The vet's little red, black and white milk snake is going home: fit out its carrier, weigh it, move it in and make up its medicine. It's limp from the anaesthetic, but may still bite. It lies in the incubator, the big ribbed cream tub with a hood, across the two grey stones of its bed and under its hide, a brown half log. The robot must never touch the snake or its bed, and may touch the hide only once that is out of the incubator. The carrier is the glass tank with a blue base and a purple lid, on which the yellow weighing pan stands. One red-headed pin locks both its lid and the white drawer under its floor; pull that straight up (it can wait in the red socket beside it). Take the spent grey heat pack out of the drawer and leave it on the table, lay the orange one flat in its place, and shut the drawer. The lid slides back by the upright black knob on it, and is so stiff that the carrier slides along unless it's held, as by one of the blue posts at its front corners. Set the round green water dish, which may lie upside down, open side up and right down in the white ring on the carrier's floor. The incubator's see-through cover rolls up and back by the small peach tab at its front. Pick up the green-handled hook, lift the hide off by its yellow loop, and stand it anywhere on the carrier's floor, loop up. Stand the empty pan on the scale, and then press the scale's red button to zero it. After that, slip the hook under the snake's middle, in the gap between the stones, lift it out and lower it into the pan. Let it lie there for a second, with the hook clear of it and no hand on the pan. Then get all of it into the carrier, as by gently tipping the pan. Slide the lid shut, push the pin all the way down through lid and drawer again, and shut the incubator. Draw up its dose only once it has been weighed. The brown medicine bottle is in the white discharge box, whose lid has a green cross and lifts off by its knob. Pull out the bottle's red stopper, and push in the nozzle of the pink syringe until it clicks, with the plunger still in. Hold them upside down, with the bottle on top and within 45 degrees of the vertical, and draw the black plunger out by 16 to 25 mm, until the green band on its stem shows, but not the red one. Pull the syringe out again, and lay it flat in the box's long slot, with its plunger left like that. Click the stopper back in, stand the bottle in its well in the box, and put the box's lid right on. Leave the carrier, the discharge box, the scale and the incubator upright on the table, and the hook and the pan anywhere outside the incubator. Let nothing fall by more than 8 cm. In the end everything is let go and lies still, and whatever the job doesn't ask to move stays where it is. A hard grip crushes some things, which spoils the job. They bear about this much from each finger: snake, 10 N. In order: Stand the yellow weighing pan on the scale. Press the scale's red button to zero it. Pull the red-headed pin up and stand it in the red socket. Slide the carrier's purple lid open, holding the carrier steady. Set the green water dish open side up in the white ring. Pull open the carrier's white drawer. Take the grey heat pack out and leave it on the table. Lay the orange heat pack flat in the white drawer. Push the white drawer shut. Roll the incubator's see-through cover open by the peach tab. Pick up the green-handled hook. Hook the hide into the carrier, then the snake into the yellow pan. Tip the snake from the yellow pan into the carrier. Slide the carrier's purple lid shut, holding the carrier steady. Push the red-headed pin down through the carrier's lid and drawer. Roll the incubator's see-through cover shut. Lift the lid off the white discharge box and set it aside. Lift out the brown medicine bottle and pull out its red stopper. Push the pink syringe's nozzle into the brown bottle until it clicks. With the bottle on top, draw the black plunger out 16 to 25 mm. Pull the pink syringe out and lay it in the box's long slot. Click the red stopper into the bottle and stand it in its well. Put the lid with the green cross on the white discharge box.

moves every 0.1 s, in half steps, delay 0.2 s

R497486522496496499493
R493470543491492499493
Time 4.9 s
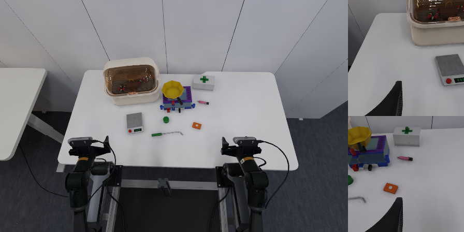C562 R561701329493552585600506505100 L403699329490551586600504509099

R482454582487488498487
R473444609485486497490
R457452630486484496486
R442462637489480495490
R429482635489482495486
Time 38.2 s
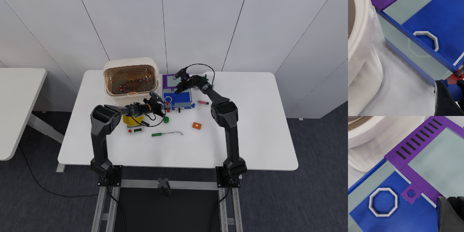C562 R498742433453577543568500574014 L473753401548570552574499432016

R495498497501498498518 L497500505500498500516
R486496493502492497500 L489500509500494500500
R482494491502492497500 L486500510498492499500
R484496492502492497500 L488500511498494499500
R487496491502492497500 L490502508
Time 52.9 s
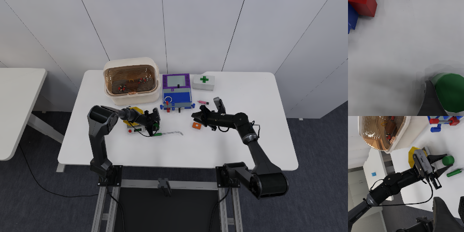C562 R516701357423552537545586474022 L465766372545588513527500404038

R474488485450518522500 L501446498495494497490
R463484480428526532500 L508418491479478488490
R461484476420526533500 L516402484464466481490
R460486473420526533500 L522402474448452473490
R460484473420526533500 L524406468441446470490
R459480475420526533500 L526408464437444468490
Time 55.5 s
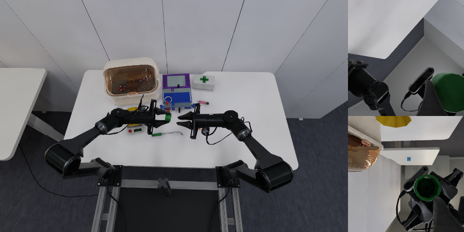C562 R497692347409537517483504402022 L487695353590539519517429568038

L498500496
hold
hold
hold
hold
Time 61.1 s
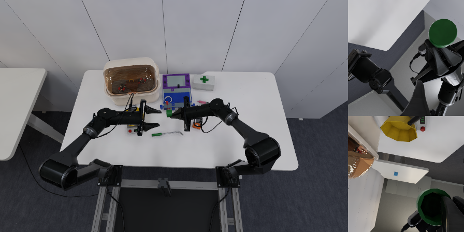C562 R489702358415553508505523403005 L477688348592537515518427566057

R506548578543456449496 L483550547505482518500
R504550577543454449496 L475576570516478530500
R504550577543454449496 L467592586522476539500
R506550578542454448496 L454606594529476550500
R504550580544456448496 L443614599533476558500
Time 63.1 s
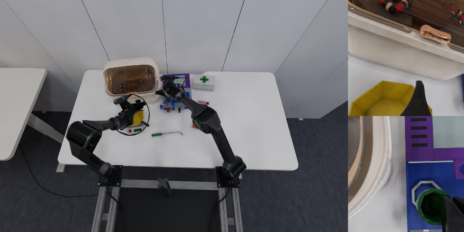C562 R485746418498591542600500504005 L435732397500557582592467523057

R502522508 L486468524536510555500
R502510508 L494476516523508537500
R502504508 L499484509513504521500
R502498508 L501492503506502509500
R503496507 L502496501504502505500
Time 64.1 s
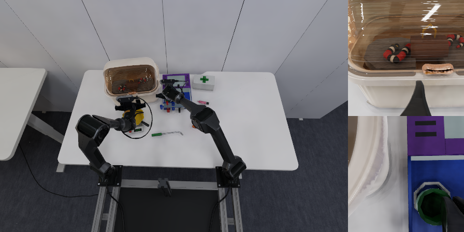C562 R485753419498590543600500505005 L431728402488535593599500512057

R503496502
R502496504
R501494503
R501494503
R499496502
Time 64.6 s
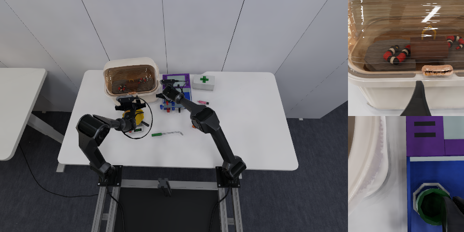C562 R485753419498590543600500504005 L431727402488535593599500512057

R499496502
R499496502
R499496502
R500496500
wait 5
R502500501
R505500503
R505500503
hold
hold
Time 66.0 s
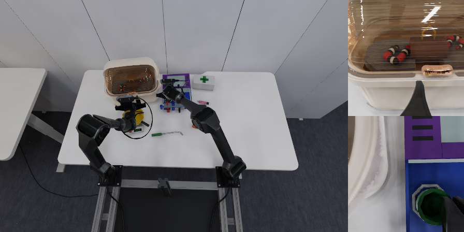C562 R486752419498590544600500504005 L431727402488535593599500512057

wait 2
R498506499
R497514498
R497520498
R499526497
R499524497
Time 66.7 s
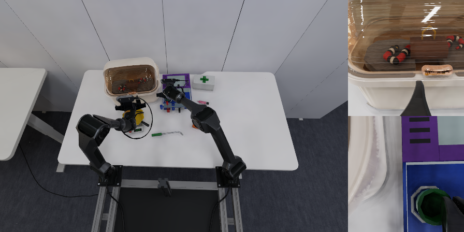C562 R486752420497590544600501504005 L431727402488535593599500512057

R501520498
R502518497
R502518497
R502520497
R502520497
R502518497
R502514497
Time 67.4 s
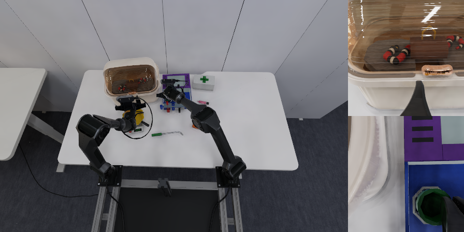C562 R485754420497589545600501504005 L431727402488535593599500512057

R501506498
hold
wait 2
R498500499500500500514
R498500499500500500513
R500500500500500500509
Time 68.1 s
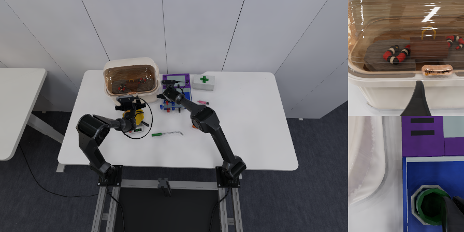C562 R486755419498590544600500504007 L431727402488535593599500512057

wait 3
R498478499
R499456497
R498436492
R497420486
R497422479
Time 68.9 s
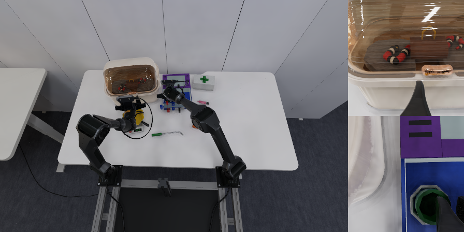C562 R486754419499590544600500504016 L431727402488535593599500512057

R502436472
R520448456499500497500
R538458436497502493500
R563462420503504492500
R581460410509506497500
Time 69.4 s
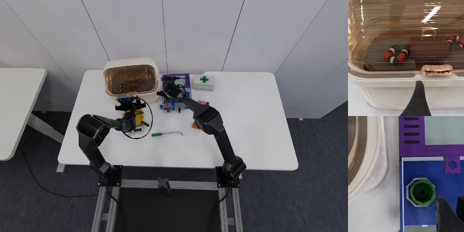C562 R489742413500590543600498504016 L431727402488535593599500512057

R581472422516506501506
R574484439518506505506
R549510458514502507506
R530530469512500508500
R499558480504496508500
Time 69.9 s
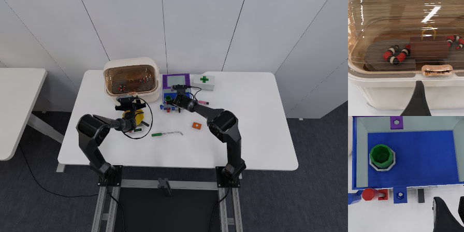C562 R505739399504587548600495500022 L431727402488535593599500512057

R478578486500494507500
R464576493498492506500
R461570493498492503500
R469546496499494502500
R478526497
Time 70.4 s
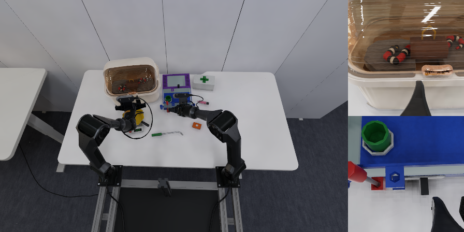C562 R504752395499586550600499503024 L431727402488535593599500512057

R486510500
R489502502
R493498503
R493496503
R494496501
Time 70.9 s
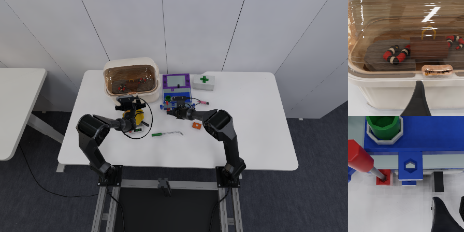C562 R501757394498587550600499505024 L431727402488535593599500512057

R494496501
R496498502
hold
hold
hold
hold
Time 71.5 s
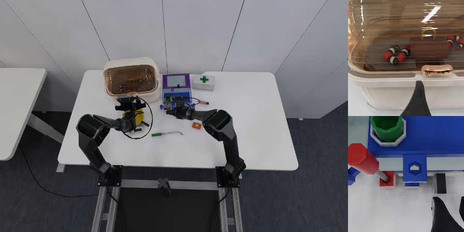C562 R500757395497586550600500505024 L431727402488535593599500512057

R501520513
R502538526
R503546531
R503542531
R506530528
R504524522
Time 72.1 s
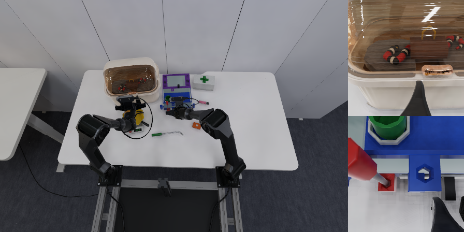C562 R500763398498587550600499506024 L431727402488535593599500512057

R504514515
R503506509
R503500507
R503498507
R504500505
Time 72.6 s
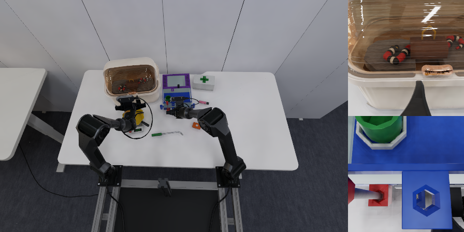C562 R500766400498587550600499506024 L431727402488535593599500512057

R505500503
R505500503499502502476
R503500502500502500476
R502500501500502500489
R502500501500502500489
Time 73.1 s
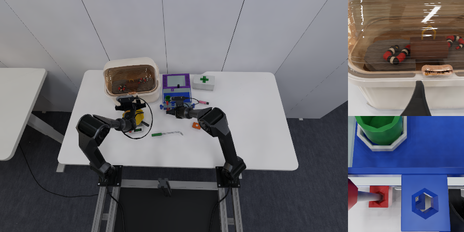C562 R500766400498587550600500505012 L431727402488535593599500512057

R502500501500502500489
R500500478
R499500454500500500490
R503502437
R503502427
R503502427
R504502428
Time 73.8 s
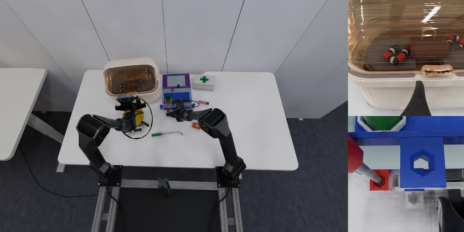C562 R500766394497586550600500505012 L431727402488535593599500512057

R503502445
R503500459
R502500475
R502500482
R502500487
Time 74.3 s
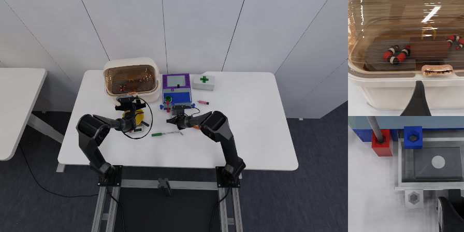C562 R501766385497586550600500505012 L431727402488535593599500512057

R501500488
R501500488
R501500488
R501500491
R502500494
hold
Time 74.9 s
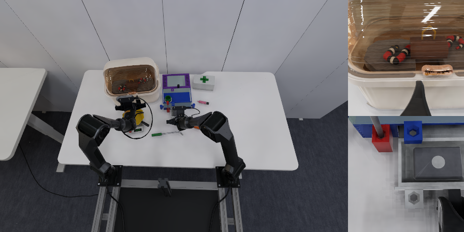C562 R501766384497586550600500505012 L431727402488535593599500512057

hold
hold
R500500500498500499516
R500500500498500499516
R500500500500500500513
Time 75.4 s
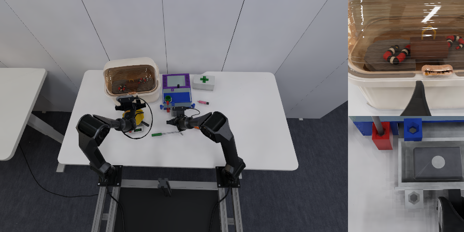C562 R501766383497586550600500505014 L431727402488535593599500512057

hold
hold
hold
hold
R501480496498498499500
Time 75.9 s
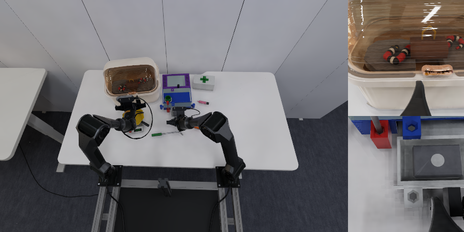C562 R501766383498587550600500504026 L431727402488535593599500512057

R501462488496498499500
R497450501488500499512
R494448516480502501512
R488450540469502499522
R490448555461502498517
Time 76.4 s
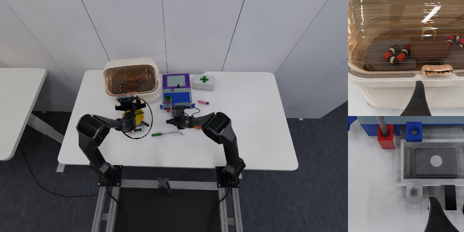C562 R500761382497588547600500506035 L431727402488535593599500512057

R492462545465502498514
R497482527469500499506
R502500508481502499500
R501506503490500501500
R502506501
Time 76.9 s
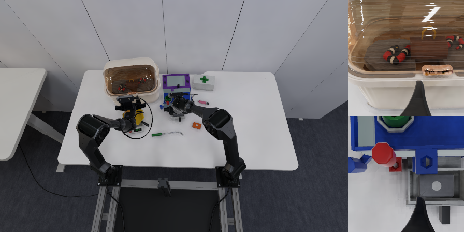C562 R498752391499596528600500505058 L431727402488535593599500512057

R502506504
R501504506
R501504506
R499504504
hold
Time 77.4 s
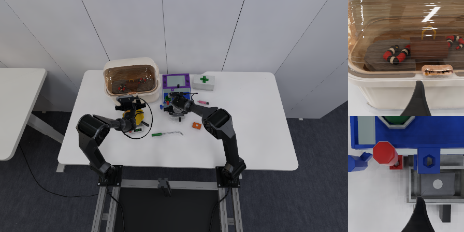C562 R497753391498596526600500505058 L431727402488535593599500512057

hold
hold
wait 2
R499520504500504500500
R499542512500506500500
R500548514500506500500
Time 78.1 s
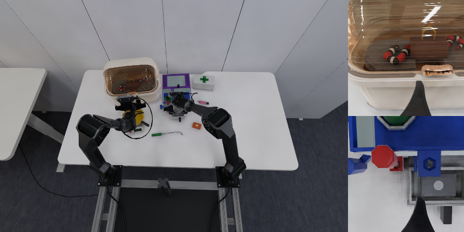C562 R498754391498597526600500505058 L431727402488535593599500512057

R498544518
R496532517
R495524518
R496520517
R496518517
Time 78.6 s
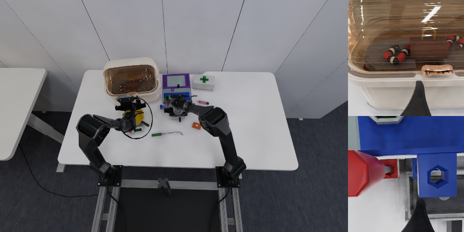C562 R498763392500597524600500502058 L431727402488535593599500512057

R497510512
R496504509
R497498508
R497498508
R497498508
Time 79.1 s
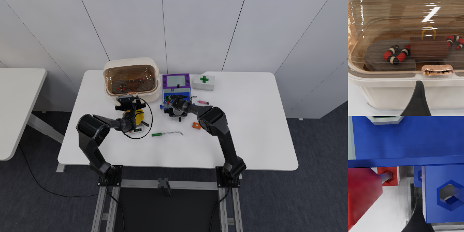C562 R498765393500597524600500502058 L431727402488535593599500512057

R497498508
R498498506504500501460
R498498503503502499460
R500500500500502500460
R501500498500500500460
R500500500500500500460
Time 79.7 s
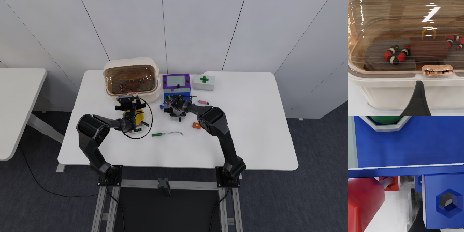C562 R498765395500597526600500501051 L431727402488535593599500512057

R501478498
R501454498
R505448496
R509444494
R518454491
R529466486
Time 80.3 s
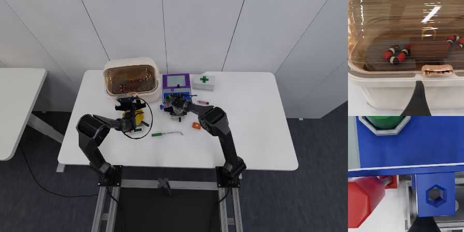C562 R498761394500597526600499501051 L431727402488535593599500512057

R559476472
R581480465497498501490
R610482458
R626486454500496500490
R637498449
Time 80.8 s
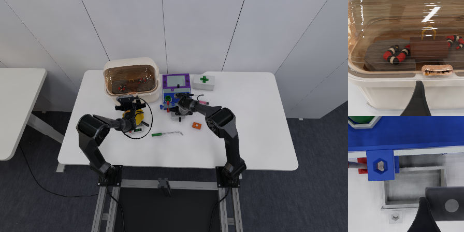C562 R511755389500597525600499502051 L431727402488535593599500512057

R638506448502496501490
R631518443502494501490
R624526443502494501490
R597532452503494502490
R573534459504494501490
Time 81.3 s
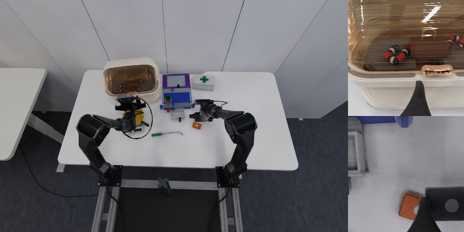C562 R537757379500597524600499502051 L431727402488535593599500512057

R541534474
R519534486
R505532496
R501534496
R502524494
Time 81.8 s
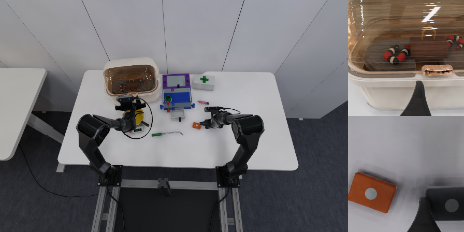C562 R549764373499596526600499505051 L431727402488535593599500512057

R500514493
R500508493
R501506491
R501506491
R501506491
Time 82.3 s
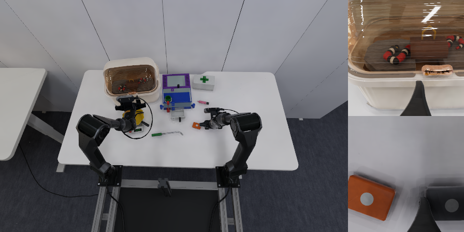C562 R549767374499596527600500505051 L431727402488535593599500512057

R500506493
R501504496
hold
hold
hold
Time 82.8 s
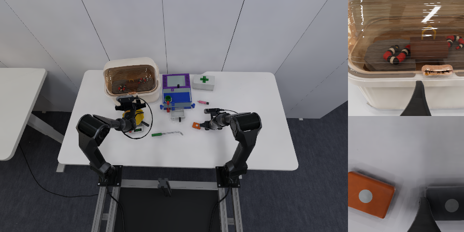C562 R549767373499596526600500505051 L431727402488535593599500512057

R501500498497500501518
R501500498497500501518
R501500498498500499515
hold
hold
hold
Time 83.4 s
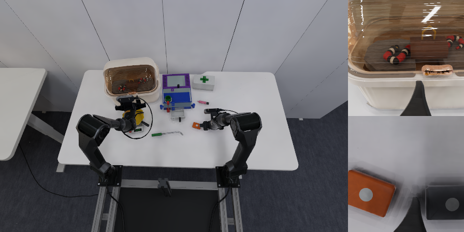C562 R549768372498597526600500505067 L431727402488535593599500512057

hold
R498482496
R494464494
R486456496502504501500
R475456498503508502500
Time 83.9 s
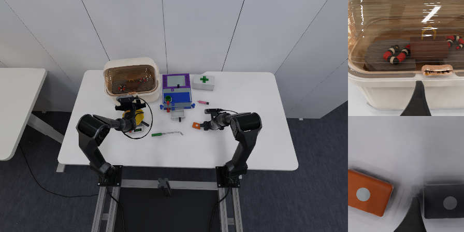C562 R550767372500597525600499504067 L431727402488535593599500512057

R457464500505516503500
R442468504504524505500
R420466504504536505500
R405464506503544502500
R408468504502542501500
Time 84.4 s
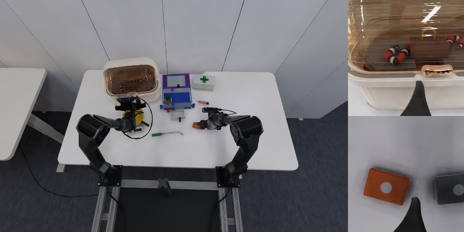C562 R543761371502597524600500495067 L431727402488535593599500512057

R421476500500538500500
R449486497500526500505
R467492495500518500505
R483496496500510500500
R492496497
